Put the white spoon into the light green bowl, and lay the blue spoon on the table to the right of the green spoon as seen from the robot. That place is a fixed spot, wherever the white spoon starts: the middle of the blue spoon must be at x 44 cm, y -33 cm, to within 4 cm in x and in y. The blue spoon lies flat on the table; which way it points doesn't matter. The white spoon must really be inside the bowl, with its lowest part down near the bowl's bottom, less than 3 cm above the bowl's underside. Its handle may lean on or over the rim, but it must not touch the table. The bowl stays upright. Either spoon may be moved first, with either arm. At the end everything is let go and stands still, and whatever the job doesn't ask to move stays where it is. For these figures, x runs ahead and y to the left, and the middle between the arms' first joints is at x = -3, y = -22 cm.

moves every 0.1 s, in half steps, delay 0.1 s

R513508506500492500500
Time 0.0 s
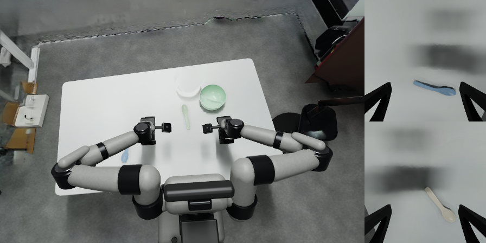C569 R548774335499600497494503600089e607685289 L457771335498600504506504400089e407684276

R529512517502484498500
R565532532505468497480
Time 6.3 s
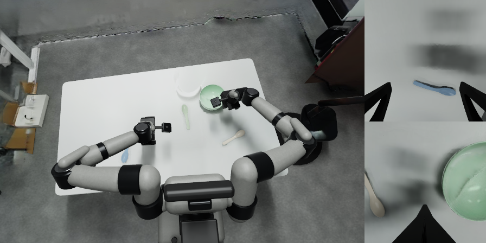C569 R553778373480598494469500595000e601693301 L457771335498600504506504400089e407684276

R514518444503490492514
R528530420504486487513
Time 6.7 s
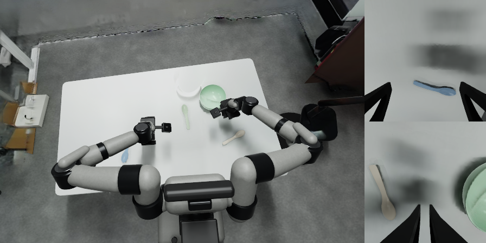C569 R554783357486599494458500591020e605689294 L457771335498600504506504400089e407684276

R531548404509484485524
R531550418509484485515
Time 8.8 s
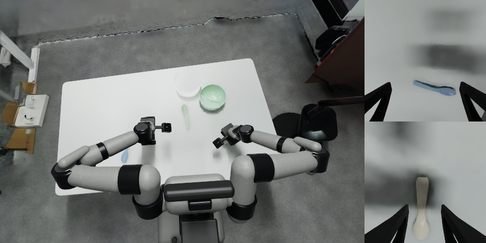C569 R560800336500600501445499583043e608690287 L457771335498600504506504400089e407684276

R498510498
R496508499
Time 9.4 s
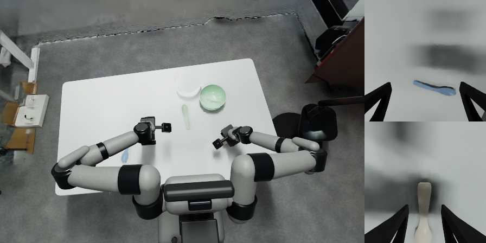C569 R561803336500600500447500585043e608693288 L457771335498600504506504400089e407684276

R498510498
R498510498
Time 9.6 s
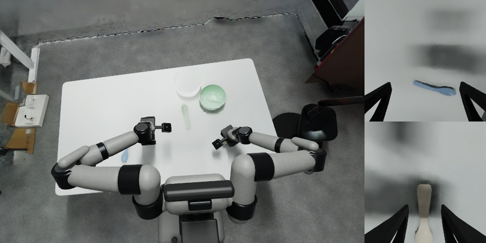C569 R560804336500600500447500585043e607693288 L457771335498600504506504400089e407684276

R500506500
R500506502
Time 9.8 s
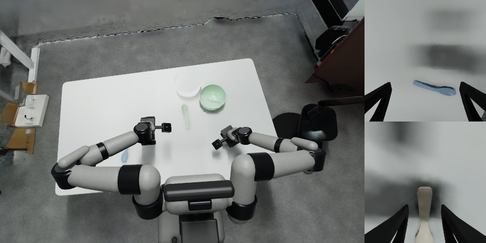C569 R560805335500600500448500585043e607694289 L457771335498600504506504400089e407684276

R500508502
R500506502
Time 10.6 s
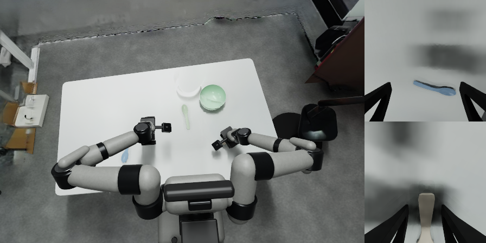C569 R560807335500600500448500585043e607695289 L457771335498600504506504400089e407684276

hold
R500498500
R500496500
hold
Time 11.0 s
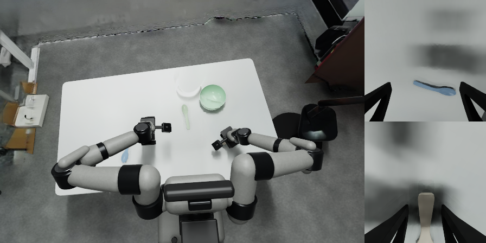C569 R560807335500600500448500585043e607695289 L457771335498600504506504400089e407684276

R500498498498500500460
R500498500500500500460
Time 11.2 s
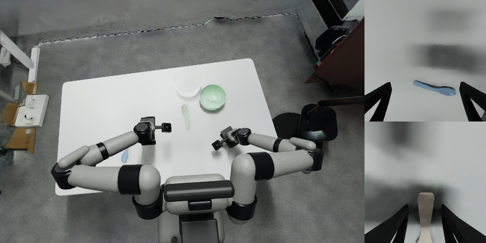C569 R560807335500600500448500585030e607695289 L457771335498600504506504400089e407684276

R500498500500500500471
R502498500500500500486
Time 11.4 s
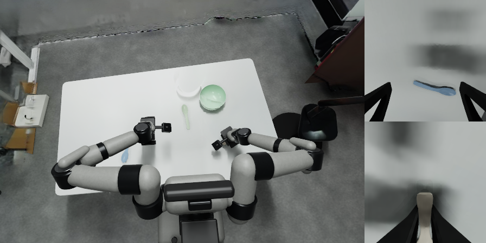C569 R560807335500600500448500585016e607695289 L457771335498600504506504400089e407684276

R500498500500500500486
R500498500498500500486
R498482500
R498466502
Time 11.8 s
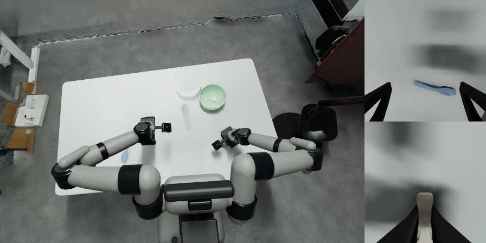C569 R560807335500600500448500585016e607695289 L457771335498600504506504400089e407684276

R493432517500504502490
R489410527499506504490
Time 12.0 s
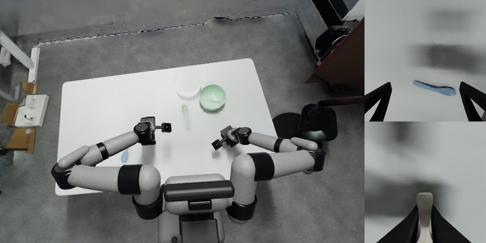C569 R560802335500600498448501586016e608692288 L457771335498600504506504400089e407684276

R474400554497514508490
R463398585496520511490
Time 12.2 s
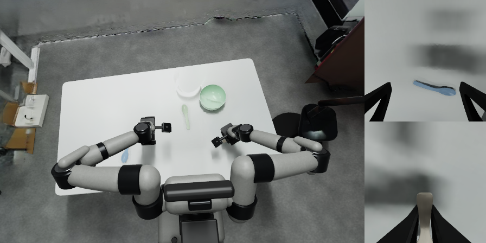C569 R558795337498600497451502587016e608689287 L457771335498600504506504400089e407684276

R446414602495522515490
R439434605495522517490
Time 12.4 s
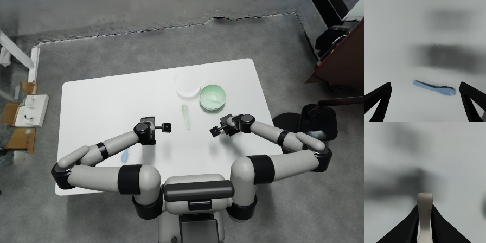C569 R554784346493600496457501590016e607687289 L457771335498600504506504400089e407684276

R434456608495524517490
R428468609493522517490
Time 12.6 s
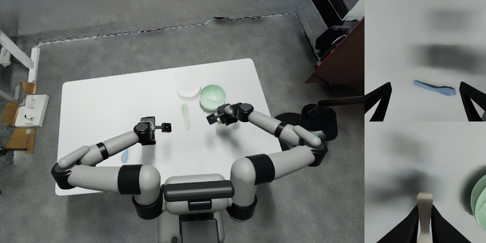C569 R549778357487599495465500594016e604689295 L457771335498600504506504400089e407684276

R423482612493522517490
R419492612495522519490
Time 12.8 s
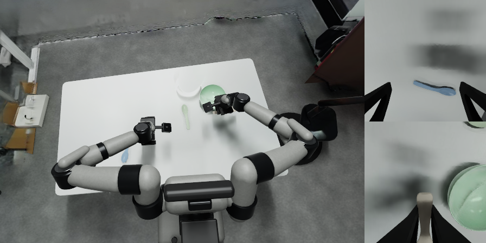C569 R541774372481598496475499597016e598695304 L457771335498600504506504400089e407684276

R424504598495520519490
R430512589495518517490
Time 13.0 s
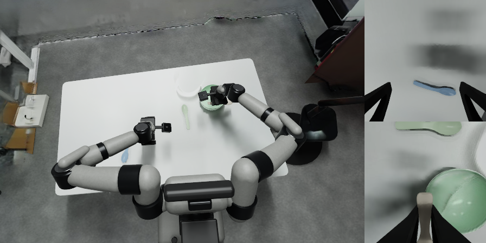C569 R535775383474597496483499599016e592700310 L457771335498600504506504400089e407684276

R442516573496514513490
R451516560498510512490
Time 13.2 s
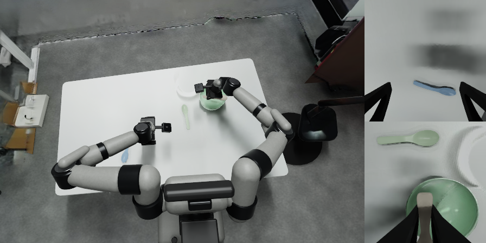C569 R529776391469595496489500599016e586704315 L457771335498600504506504400089e407684276

R466514541499508508490
R475510526499504506490
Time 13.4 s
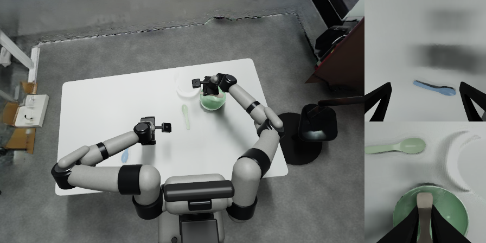C569 R527777395467594497492500600016e582707317 L457771335498600504506504400089e407684276

R486504512
R495500505
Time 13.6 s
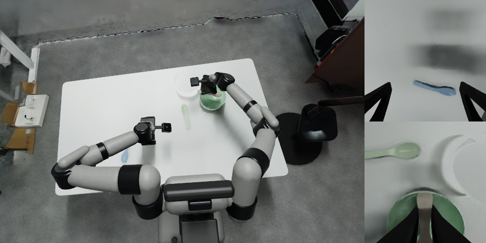C569 R524779397465594497493500600016e579708319 L457771335498600504506504400089e407684276

hold
hold
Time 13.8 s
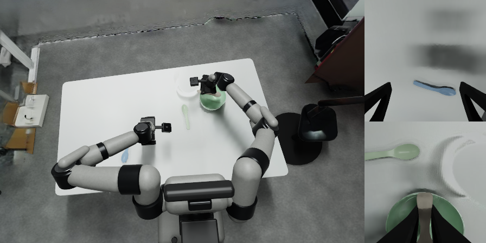C569 R524778397465594497493500600016e579708319 L457771335498600504506504400089e407684276

hold
hold
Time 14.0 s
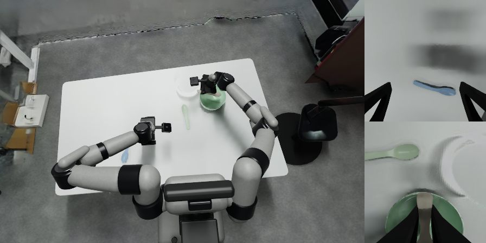C569 R524778397465594497493500600016e579708319 L457771335498600504506504400089e407684276

hold
R500516500
R500530500
R498548498
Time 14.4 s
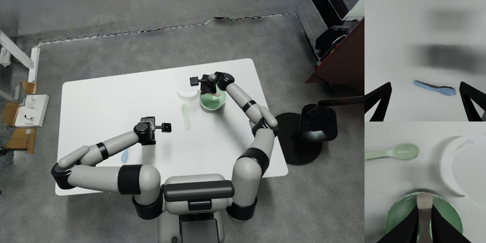C569 R524781397465594496492501600016e578710319 L457771335498600504506504400089e407684276

R498554500
R496546501
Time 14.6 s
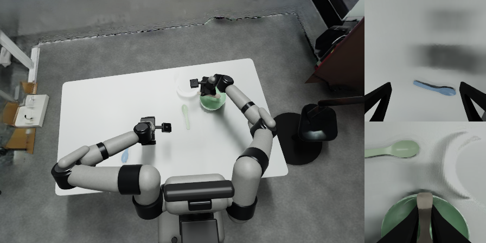C569 R525785397465594496492501600016e577711319 L457771335498600504506504400089e407684276

R496536501
R495522503
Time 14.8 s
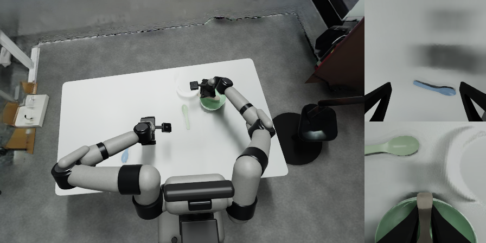C569 R525790397465594496492502600016e576713319 L457771335498600504506504400089e407684276

R497514504
R499506504
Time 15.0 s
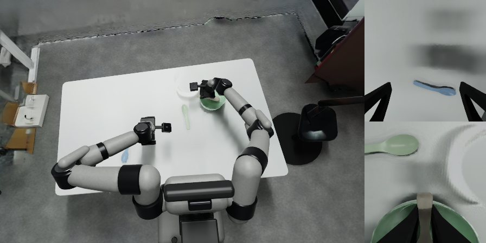C569 R524792397465594496492502600016e575715319 L457771335498600504506504400089e407684276

R499500504
hold
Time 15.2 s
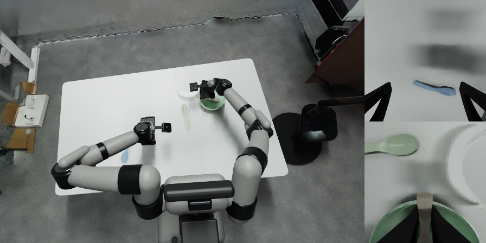C569 R524792397465594496492501600016e575715319 L457771335498600504506504400089e407684276

hold
hold
hold
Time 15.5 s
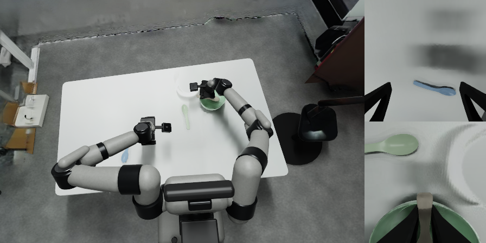C569 R524792397465594496492501600016e575715319 L457771335498600504506504400089e407684276

hold
hold
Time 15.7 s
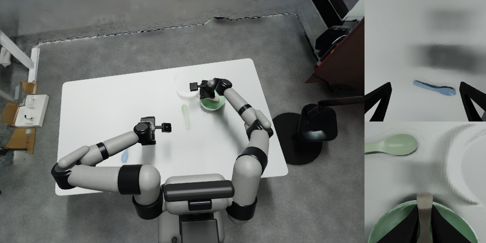C569 R524792397465594497493501600016e575715319 L457771335498600504506504400089e407684276

R500500500502502500522
R500500500500502500522
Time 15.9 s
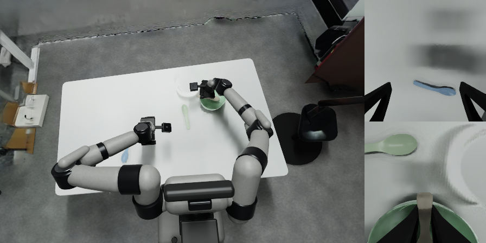C569 R524792398465594498493500600017e575715319 L457771335498600504506504400089e407684276

R498500498500500500518
hold
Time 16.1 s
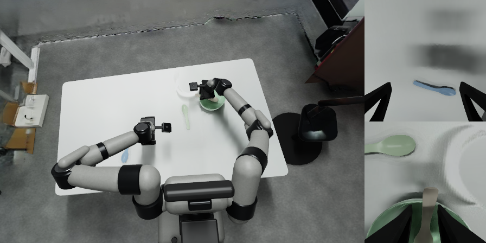C569 R524792398465594498493500600034e575715319 L457771335498600504506504400089e407684276

hold
hold
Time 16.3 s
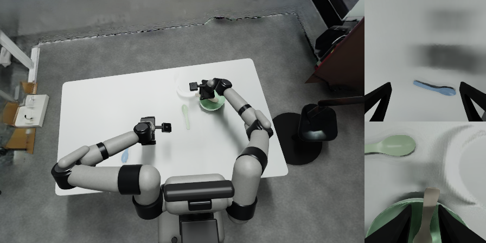C569 R524792398465594498493500600035e575715319 L457771335498600504506504400089e407684276

hold
R502484500
R506466499
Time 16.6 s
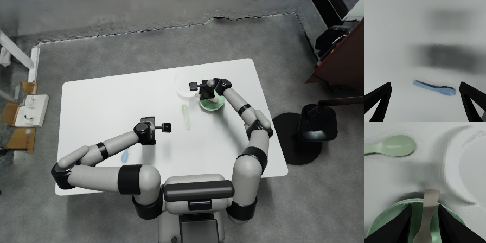C569 R524791398465594498493499600035e575715319 L457771335498600504506504400089e407684276

R525434494498500498505
R544406491499500496505
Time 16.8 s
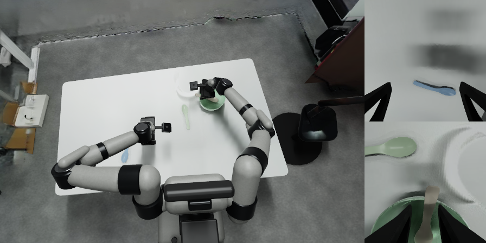C569 R525786396465594497493501600037e578712318 L457771335498600504506504400089e407684276

R582400484502502488521
R608410472503502480519
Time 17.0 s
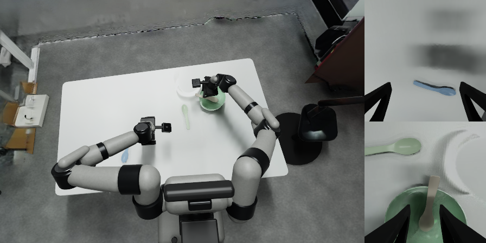C569 R531775396467595498493499600047e584705316 L457771335498600504506504400089e407684276

R632444456500502478528
R640466452500502478519
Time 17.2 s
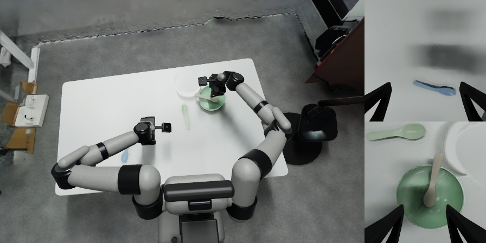C569 R539770393473596499493499600060e589700313 L457771335498600504506504400089e407684276

R643494446500504478526
R640504443500502480517
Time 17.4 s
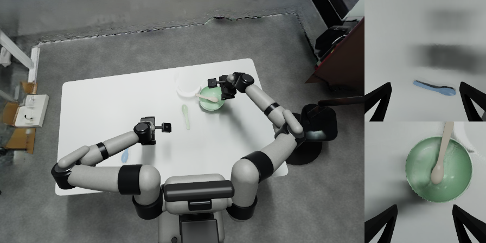C569 R553767388481598500494499600077e596694307 L457771335498600504506504400089e407684276

R629514448501502482510
R624516453501502482500
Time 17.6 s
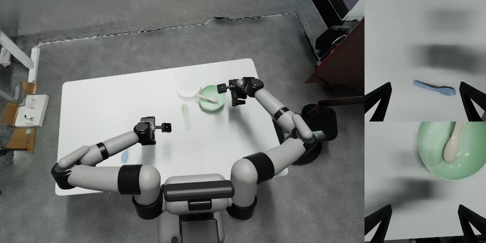C569 R569769381489599499495500600089e602689300 L457771335498600504506504400089e407684276

R600520461501502484500
R581522466500500486500
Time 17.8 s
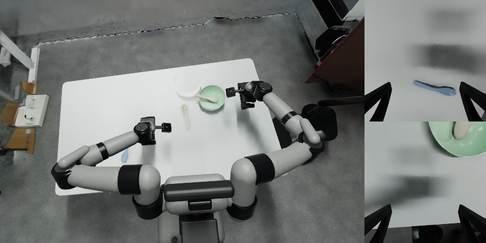C569 R581770377495600500496500600089e605687296 L457771335498600504506504400089e407684276

R553518477502498490500
R535512484501498494500
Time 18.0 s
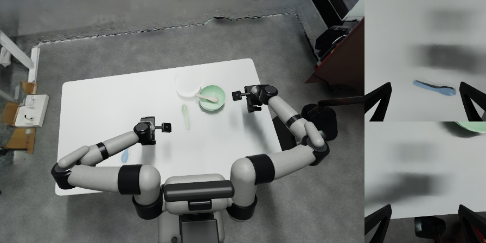C569 R586771375498600500496500600089e606686293 L457771335498600504506504400089e407684276

R517506493
R505504497
